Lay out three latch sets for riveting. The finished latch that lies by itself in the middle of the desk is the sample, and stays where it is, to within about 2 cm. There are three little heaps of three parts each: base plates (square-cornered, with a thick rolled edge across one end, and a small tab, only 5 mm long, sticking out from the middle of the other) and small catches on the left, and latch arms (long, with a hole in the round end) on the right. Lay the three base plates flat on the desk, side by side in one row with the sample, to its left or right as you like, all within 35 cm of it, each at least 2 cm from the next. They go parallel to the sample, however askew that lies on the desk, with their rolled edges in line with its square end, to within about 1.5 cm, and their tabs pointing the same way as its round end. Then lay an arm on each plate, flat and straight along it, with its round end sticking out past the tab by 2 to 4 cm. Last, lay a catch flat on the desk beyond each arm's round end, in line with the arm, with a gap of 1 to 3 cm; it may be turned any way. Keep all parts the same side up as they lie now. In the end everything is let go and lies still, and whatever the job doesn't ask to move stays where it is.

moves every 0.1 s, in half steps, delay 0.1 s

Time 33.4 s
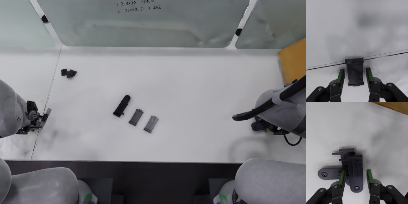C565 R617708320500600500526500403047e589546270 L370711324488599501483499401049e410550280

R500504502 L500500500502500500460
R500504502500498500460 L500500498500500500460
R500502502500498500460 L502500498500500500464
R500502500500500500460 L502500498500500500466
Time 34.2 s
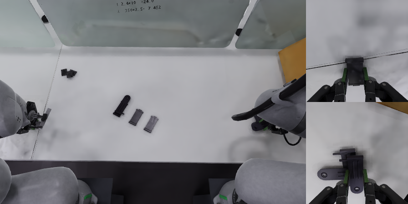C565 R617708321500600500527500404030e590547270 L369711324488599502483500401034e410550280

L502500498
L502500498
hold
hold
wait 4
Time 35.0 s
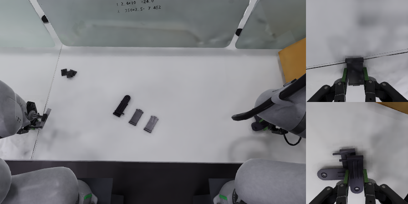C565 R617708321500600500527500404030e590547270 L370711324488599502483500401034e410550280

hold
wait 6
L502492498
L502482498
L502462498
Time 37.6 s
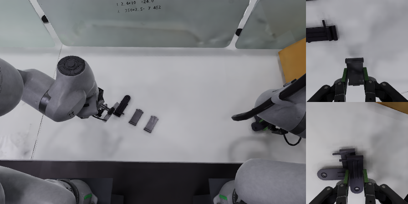C565 R617708320500600500527500404030e590547270 L443697333490599507440499420034e426544260

L640500498500600500490
L643502488500602498490
L645504480500602498490
L646506471500602498490
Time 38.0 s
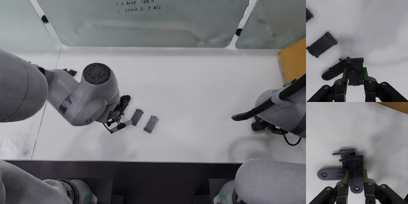C565 R617708320500600500527500404030e590547270 L463697329495599510408499462033e431544262

L648508465502602498490
L652512463500600498490
L656516461500600498490
L664524464500588498490
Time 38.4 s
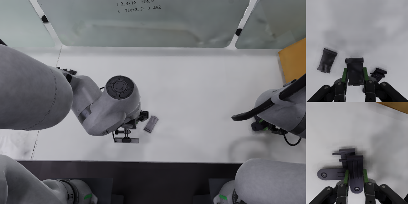C565 R617708320500600500527500404030e589547270 L483699320500599511401499514033e437545264

L670530466500576496490
L659540477500550496490
L645546486500532498490
L608550500500516498490
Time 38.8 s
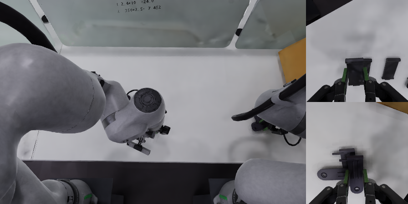C565 R617708320500600500527500404030e589547270 L504703313504599510410499544033e446548269

L581550508500506498490
L551536516
L535520520
L527506518
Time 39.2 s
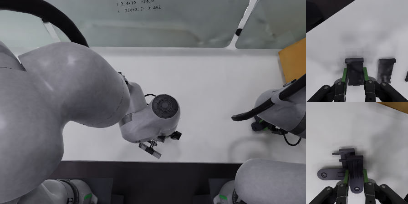C565 R617708320500600500527500404030e589547270 L511709312503600508412499548033e453552274

L525498516
L523494514
L523494514
L519496511
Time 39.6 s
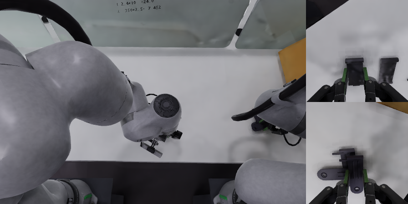C565 R617708320500600500527500404030e589547270 L513709313504599509412499547033e454553275

L513500507
L506502504
hold
hold
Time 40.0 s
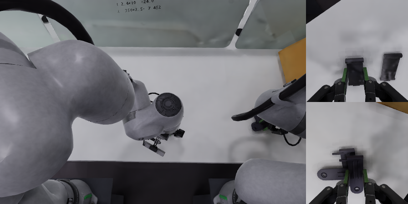C565 R617708320500600500527500404030e589547270 L514709314505599510412500547033e455553276

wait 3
L498504500
L498512500
L498510498
L500510498
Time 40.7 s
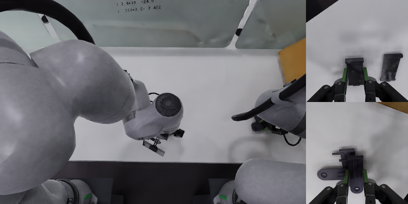C565 R617708320500600500527500404030e589547270 L514710314505599510412500547033e455554276

R500490500 L500504498500500500517
R500482500 L502502500500500500517
R500462500 L502500500500500500517
R502444502 L502498500500500500510
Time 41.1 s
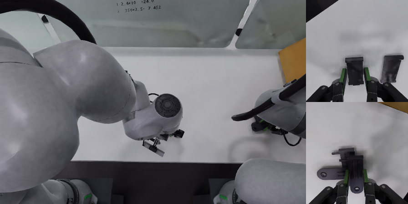C565 R617708320499600499527499404030e588546268 L514711314505599510412500547050e456554277

R475432510 L500490498
R447426514 L500484498
R397432523502478498490 L498466498
R356442534504460498490 L498448496
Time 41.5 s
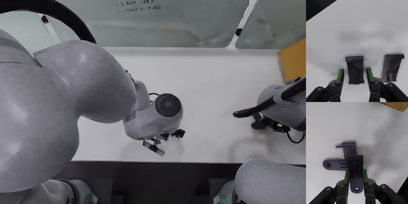C565 R612700321499600498531499405030e583544260 L515710315506599510412500547051e455553276

R344456539504436498490 L476436508
R350466539504418498490 L451432520
R374474535502404500490 L409436541498486504500
R394480534502400500490 L376442555496472502500
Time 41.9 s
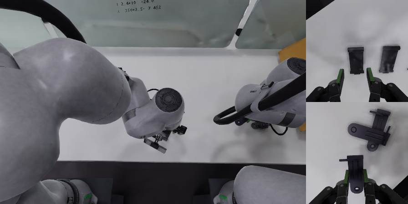C565 R590696326500600499565499424030e577543253 L513703318506599511410501544051e450550273

R406484535502396500490 L362452558492444503500
R411486538502396500490 L362460554490424501500
R411486540502394500490 L375468545490410499506
R409488543500394500490 L388474538490402497506
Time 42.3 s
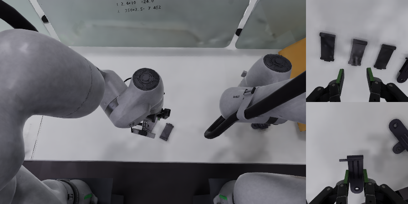C565 R576694329500600501595500468030e575543252 L495697330504599509401503512051e442547270

R409492541500392500490 L396478533490398495508
R407496541498392500490 L400482533489396493500
R407500539498392500490 L400484533491396493505
R407500539498394500490 L400484533491396493500
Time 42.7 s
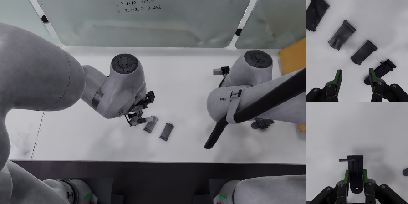C565 R563693332500600501597500523030e575543254 L481696338503600508409506460060e437546269

R406502537498394500490 L402486533491394491505
R404502533498392500490 L404486533493394490500
R402504531500392500490 L406488533495394488500
R402504529500392500490 L408488535497394488500
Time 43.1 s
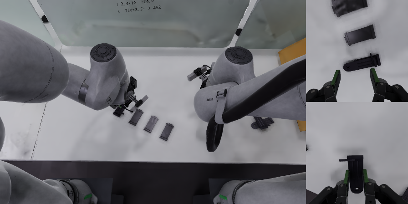C565 R551693334499600501571500571030e573543258 L467695346504600509443509418065e434546269

R402504525500392500490 L409488539499394488505
R401504523500392500490 L409490545501394488505
R401506521500392498490 L392492558503400490500
R399506519500392498490 L377496569503406492500
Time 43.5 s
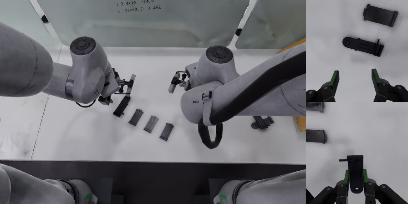C565 R538694335499600501523500597030e570544262 L453693353503599511493512401070e431546271

R399508517500392498490 L362502582502436494500
R399508515500392500490 L352508589502462496500
R397510513500392500490 L350516593500480496500
R395512512500392498490 L350524595498492498500
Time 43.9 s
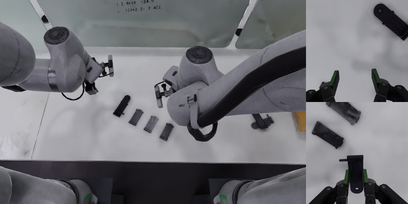C565 R525695334498600500468499595030e567545266 L431692366502599515521514403070e427548276

R380516511500392498490 L352532595
R368518507500392498490 L356540592494502498500
R344528509498406500490 L375548581494504496500
R324536509498420500490 L395554572494504494500
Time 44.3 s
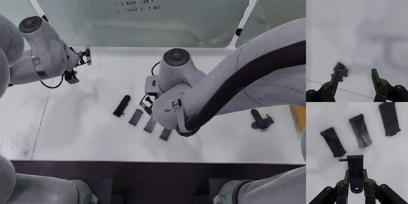C565 R510696333499600500424499565030e562548272 L408695380500599516523516404070e424553287

R331548514498448500490 L433556551494504494500
R343556517498470500490 L464556535493504492500
R383560520498486500490 L493542519495504492500
R415560520 L505526508495502492500
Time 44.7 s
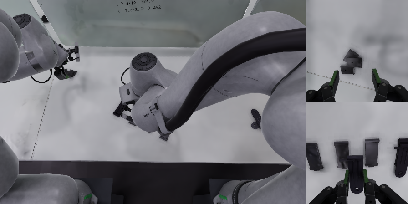C565 R489702332499600499411499545030e554553281 L397702386499599514522514404070e421558297

R447544520 L508512501497502492500
R465528521 L508504499497502492500
R473514518 L508502495497502492500
R477506516 L508502495497502492500
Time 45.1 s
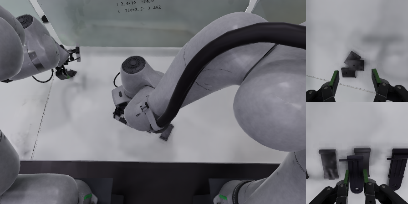C565 R485707334499600497410501545030e550558287 L398703387500599514522514403070e420560299

R479502510 L506502494498502494500
R486502505 L502502496
R494502502
hold
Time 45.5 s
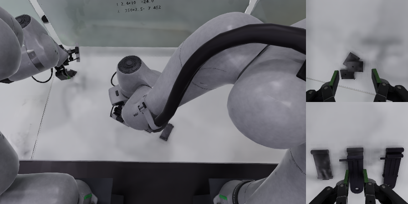C565 R482707335499600499411500545030e549559287 L398704387502599513522512403070e419560299

hold
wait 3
R500508498
R500516496
R500518496
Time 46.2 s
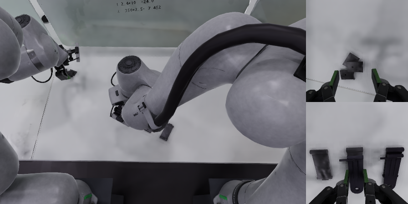C565 R483708335500600499411500545030e548559288 L399704387503599513522512403070e419560299

R500518498
R498512500
R496508502
R494504502
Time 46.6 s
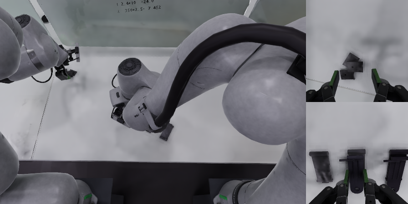C565 R483710335500600498411501545030e548560289 L399704387503599513522512403070e419560299

R494502502
R494500502502500502517
R494500502502500502517
R496500500500500500517
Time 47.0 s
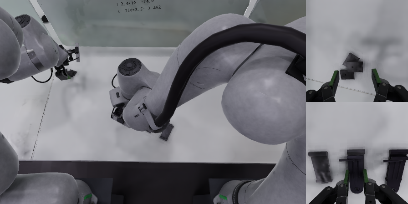C565 R483710335500600499411500545036e548560289 L399704387503599513522512403070e419560299

R498500500500500500511
R500492500
R502484500
R502468500
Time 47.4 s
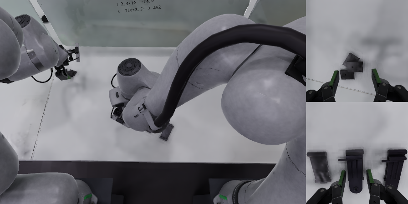C565 R482710335499600499411500545047e548560289 L399704387503599513522512403070e419560299

R504450498
R524438494
R545430489
R589434486496508498500
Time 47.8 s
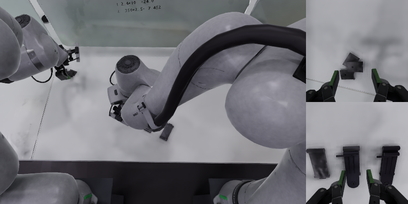C565 R482704337499600501411498546047e550558286 L399704387503599513522512403070e419560299

R629440479496512498500
R665448474496534498505
R684452471496552498505
R680458469498572498507
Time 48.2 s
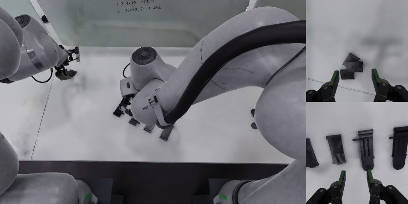C565 R499699337499600499419500559052e557552279 L398704387503599513522512403070e419560299

R672464470500586500500
R658470471502594500506
R648474471504598500500
R644478472504600500507
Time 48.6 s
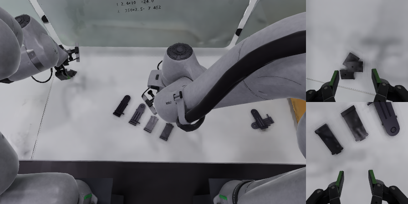C565 R522696336500600498454501589058e565547270 L398704387503599513522512403070e419560299

R642480474502602500500
R643482476502602500506
R641484478502602500500
R639486478504602500506
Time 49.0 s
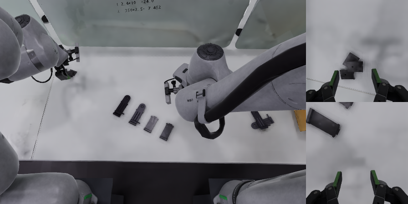C565 R542694336500600499504501600065e571544263 L398704387503599513522512403070e419560299

R637488476504602500500
R637490474502602502505
R637492476502602502500
R637494476502602500500
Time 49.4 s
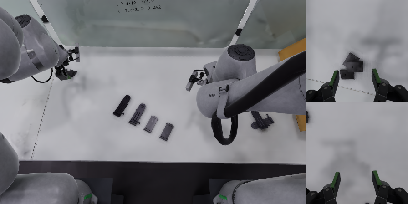C565 R562694335500600499553501585070e575543259 L398704387503599513521512403070e419560299

R635496478502602500500
R645502478502596500500
R657506477502592500500
R665516476502572498500
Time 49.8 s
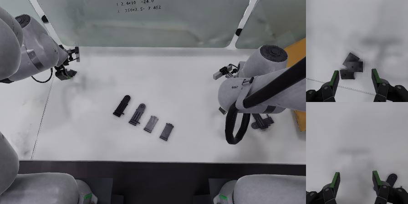C565 R584694334499600500588501547070e578543258 L398704387503599513521512403070e419560299

R667524476500554498500
R643538478498530498500
R621546483498516500500
R582548492
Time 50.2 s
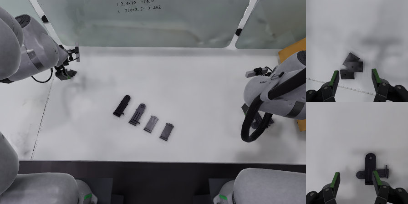C565 R607698332500600501597499525070e583544262 L398704387503599513522512403070e419560299

R554550496
R528536498
R514524499
R510512497
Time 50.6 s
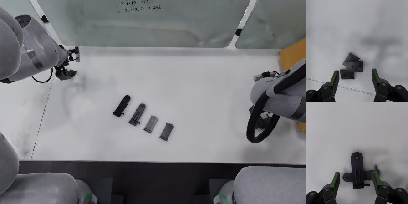C565 R612703332501600500597499525070e586546269 L398704387503599513522512403070e419560299

R508504497
R506500496
R506500494
R504500494
